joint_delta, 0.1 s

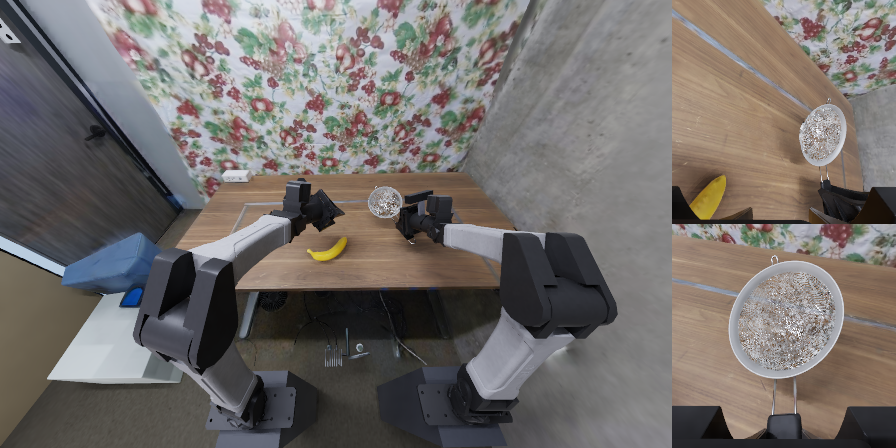R joints -1 108 67 9 -19 -10, 503 -213 86, 80 31 -51, 34 -94 -2, 27. L joints -16 103 76 -3 16 -51, 467 36 176, 73 -49 -48, 6 -65 75, 50. Camera 5 41 634, 69 0 -73, -2 -100 -2

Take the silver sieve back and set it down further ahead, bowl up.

R485549559541538525473 L534446435484541542499
